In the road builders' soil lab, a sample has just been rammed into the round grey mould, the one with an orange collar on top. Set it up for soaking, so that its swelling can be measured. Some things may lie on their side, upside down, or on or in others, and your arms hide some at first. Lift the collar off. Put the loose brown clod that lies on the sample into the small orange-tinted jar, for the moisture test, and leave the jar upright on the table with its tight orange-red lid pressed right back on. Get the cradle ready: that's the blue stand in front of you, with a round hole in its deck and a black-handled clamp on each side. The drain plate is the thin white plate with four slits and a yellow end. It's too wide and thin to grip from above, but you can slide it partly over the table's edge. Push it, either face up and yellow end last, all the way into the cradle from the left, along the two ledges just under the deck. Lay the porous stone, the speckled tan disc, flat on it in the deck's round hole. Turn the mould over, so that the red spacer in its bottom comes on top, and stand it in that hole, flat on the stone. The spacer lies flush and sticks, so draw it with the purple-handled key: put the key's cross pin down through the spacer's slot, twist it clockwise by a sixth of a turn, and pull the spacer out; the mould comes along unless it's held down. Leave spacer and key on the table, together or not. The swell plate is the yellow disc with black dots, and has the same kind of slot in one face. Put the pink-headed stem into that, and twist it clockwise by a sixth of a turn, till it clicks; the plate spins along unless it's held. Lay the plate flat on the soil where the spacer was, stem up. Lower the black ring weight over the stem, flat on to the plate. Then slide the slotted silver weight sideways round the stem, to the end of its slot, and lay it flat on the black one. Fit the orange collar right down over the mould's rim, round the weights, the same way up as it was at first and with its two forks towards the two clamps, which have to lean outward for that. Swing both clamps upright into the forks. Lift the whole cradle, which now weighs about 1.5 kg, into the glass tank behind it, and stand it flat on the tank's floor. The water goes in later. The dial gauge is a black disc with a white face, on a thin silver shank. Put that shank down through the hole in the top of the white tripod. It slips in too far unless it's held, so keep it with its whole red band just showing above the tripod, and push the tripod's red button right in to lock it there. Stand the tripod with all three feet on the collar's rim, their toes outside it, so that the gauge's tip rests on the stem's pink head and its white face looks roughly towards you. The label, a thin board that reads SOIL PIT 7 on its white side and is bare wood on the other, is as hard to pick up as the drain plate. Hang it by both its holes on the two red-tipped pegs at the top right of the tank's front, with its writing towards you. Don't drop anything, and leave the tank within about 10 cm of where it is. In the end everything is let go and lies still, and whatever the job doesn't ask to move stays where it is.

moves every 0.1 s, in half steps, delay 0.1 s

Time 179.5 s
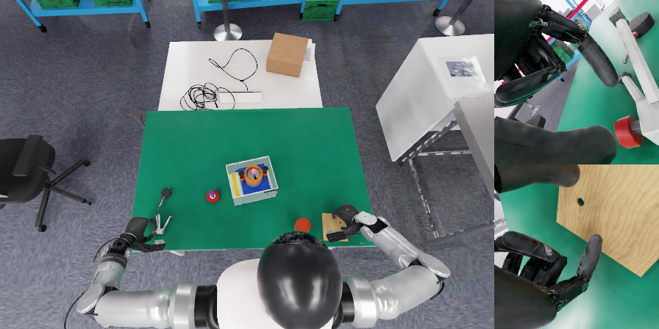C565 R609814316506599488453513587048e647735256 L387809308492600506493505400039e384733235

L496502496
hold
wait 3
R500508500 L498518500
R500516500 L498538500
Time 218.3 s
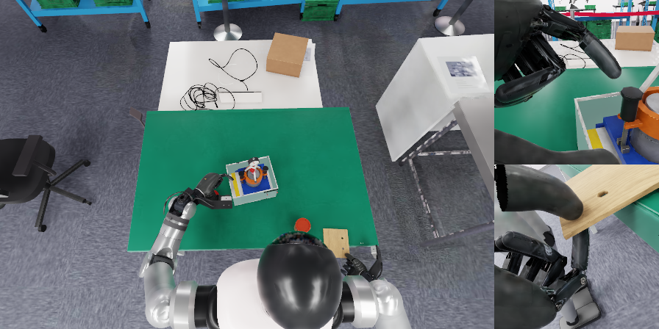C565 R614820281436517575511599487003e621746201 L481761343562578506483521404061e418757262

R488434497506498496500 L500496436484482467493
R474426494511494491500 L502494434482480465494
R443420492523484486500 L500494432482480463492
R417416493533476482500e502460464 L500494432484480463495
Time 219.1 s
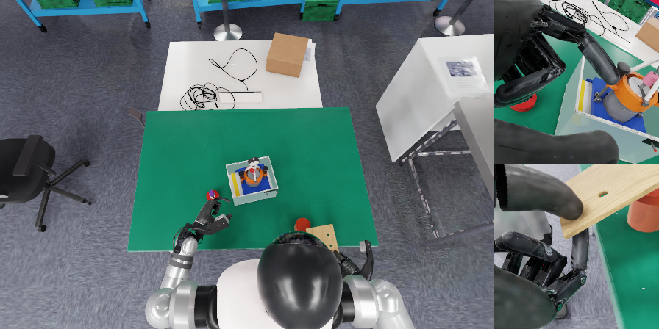C565 R590791282419502559522593528003e622737192 L481756318590541513515498401042e428765226

R391448543547464509500 L501496446484484471500
R391452549549466513500 L499498458489486479500
R391456553549470513500 L497498478493492488500
R391458557549474513500 L499500492
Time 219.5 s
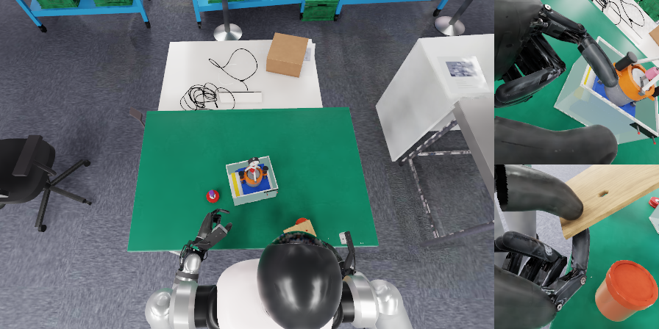C565 R567781289407481533505579561003e619746201 L481755308595526520524486404038e435763212

R390460559547482511500
R390460559547488509500
R387456557544494503500
R387456557544500497500
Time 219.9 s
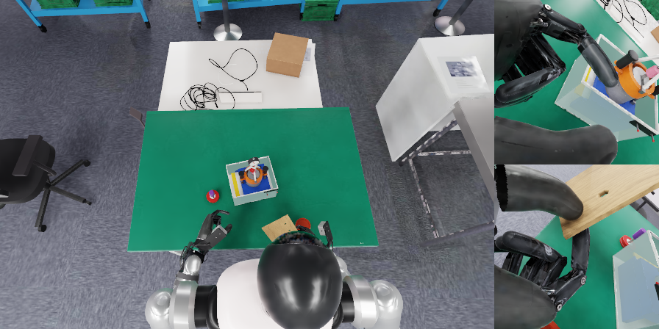C565 R545773300406470512493554584003e608759215 L481755307595525520524485404038e436762210

R395454551540508491500
R401452544535514484500
R426460531525514484500
R449468521515512489500
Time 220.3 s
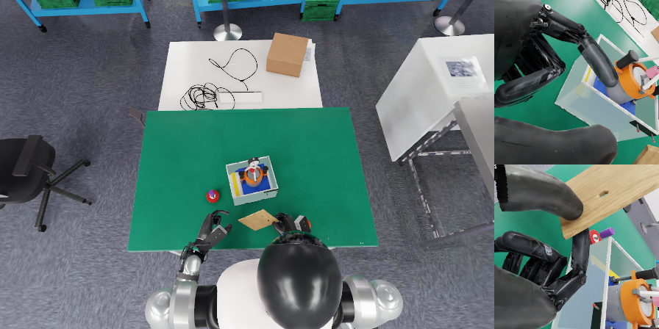C565 R524766309403477510503530595003e594764225 L481755307595525520524485404038e436762210

R477486512506506496500
R490492505
hold
hold
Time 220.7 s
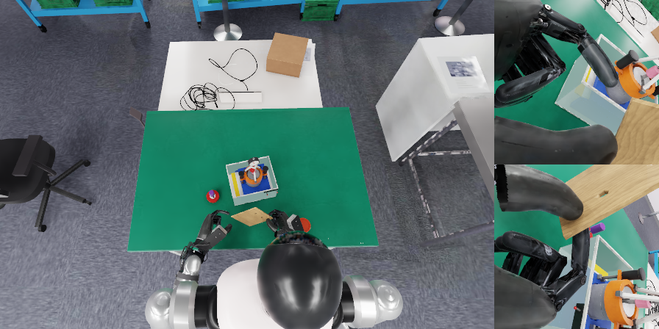C565 R520763311403480513508526596003e589765227 L481755307595525520524485404038e436762210

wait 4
L516504503
L534510506
L547512507
L547510507
L543508507
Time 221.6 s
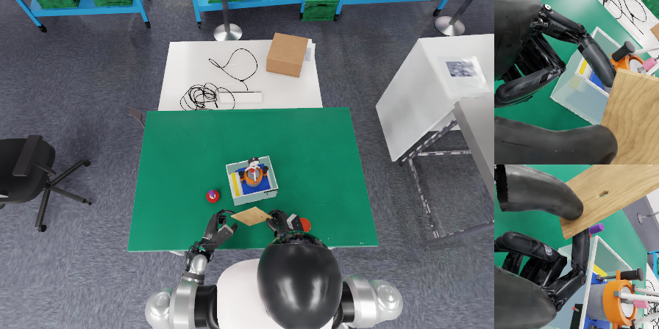C565 R520763311403479513507526596003e589765227 L488757308595525520525485404038e440763212

L541508507
L522504505500502502463
L508500501500502500463
L500500500500500500493
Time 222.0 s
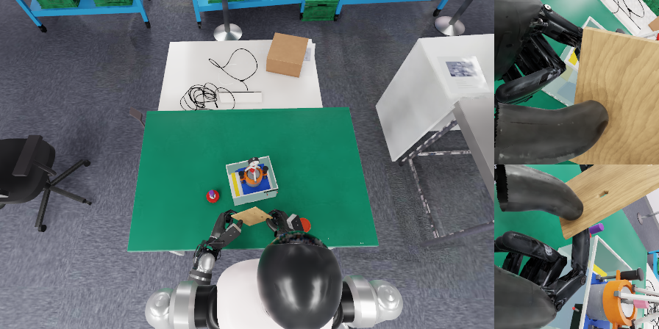C565 R520763311403479513507526596003e589765227 L494758309595525520524484404005e444764213

hold
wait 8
R500500500500502500528
R500500500500502500528
R500500498500500500518
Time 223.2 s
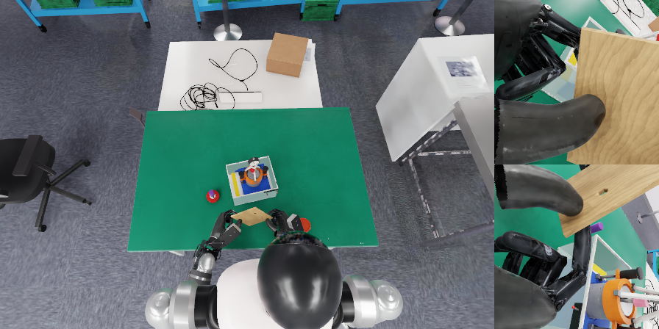C565 R520763311403479514508526596014e589765227 L494758309595525520524484404001e444764213

R500502498500498500505
R524506494
R550510493
R556478492519496489500
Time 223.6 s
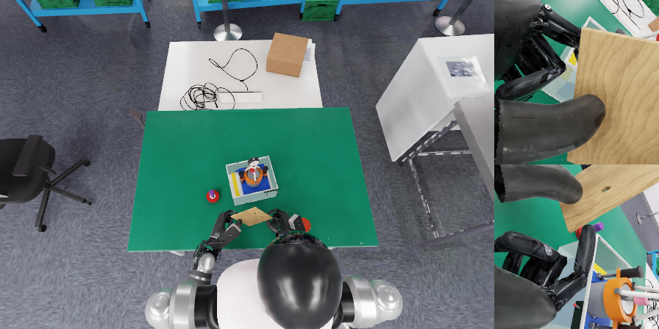C565 R523763311403479513507526596023e591765227 L494758309595525520524485404001e444764213

R548444491537492478500
R518414499550490473500 L500498506496518504500
R490404503556488470500 L499496510493536508500
R474408502558488472500 L487490521491548515500
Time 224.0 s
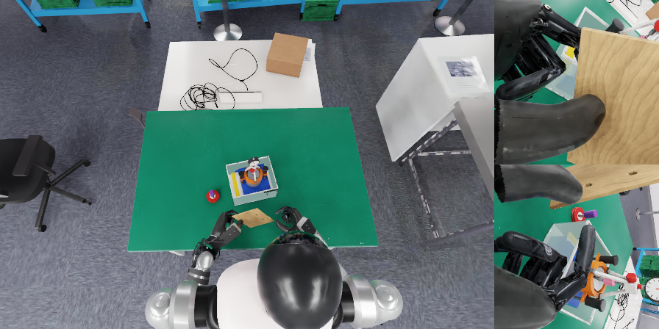C565 R529752310400493504504498600023e601764230 L495759309596526509515481403001e440764218

R472424500560490474500 L488490525487558517500
R472442498560490474505 L486490529489560517500e423492637
R474454496560490474505 L486488531491558515500
R476468496561490476500 L488490529489560517500
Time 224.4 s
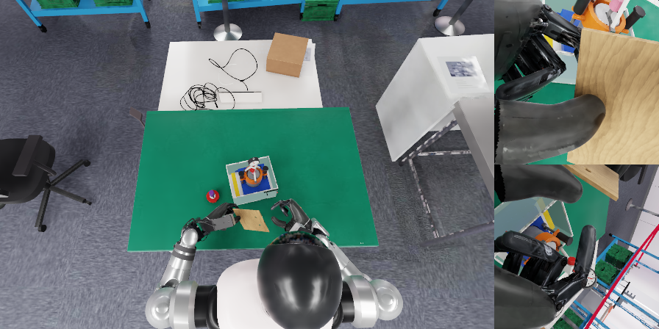C565 R523738309401513498493457590025e604765243 L493758312588534466475470408001e427764240

R478478495561490476500 L490488531487560517500
R480488497561492476500 L492486531489558515500
R482492495561492476500 L494486528491554513500e482424631
R484498495561492478500 L496490524493538510500e482430599
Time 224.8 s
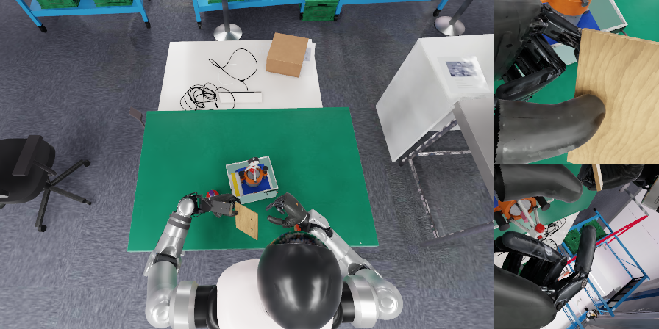C565 R519734308405530502477425562025e607763255 L492756316560535428442458430001e421756267

R484500495561490478500 L491494519495526510500
R484508497561490478505 L497496508498514504500
R488512497561490478505e528466564 L500496506
R490516497561490478500e534460566 Le481480511
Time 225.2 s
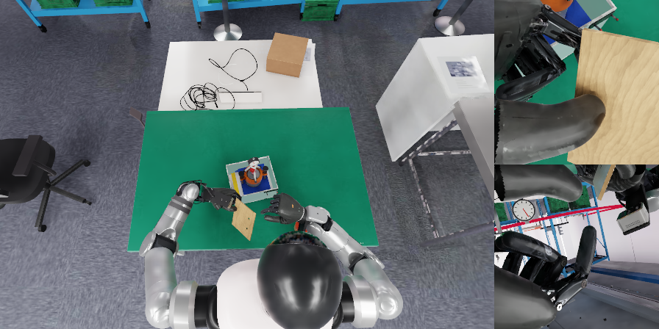C565 R515735307410542512462410522027e609759266 L491755318546535418433453442001e419746280

R492516499563490476500 Le475474512
R494512498561490476500 L496502504
R494510498561490478500
R494504498557490480500e522448559 L500496504
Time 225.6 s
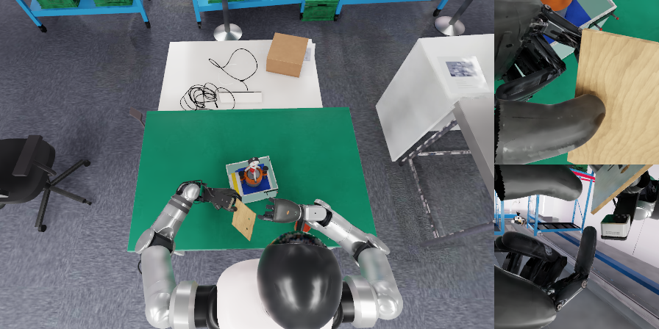C565 R514739306416548527447418480028e613752277 L491756318545536418433453443001e417743281

R496498498553490481500e524440563 Le479478509
R500496502541492483500 Le477474512
R500494500527494488500 L496502500
R500498500514496493500e507476522
